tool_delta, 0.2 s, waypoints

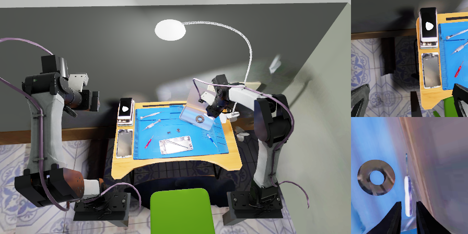R 201 844 597, -20 96 20, 63 -3 77, 15. L -313 599 453, 1 89 45, 100 -2 1, 90. Camera 891, 2 83 56, 100 -3 0

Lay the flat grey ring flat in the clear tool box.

R521482486502497501540 L500500500
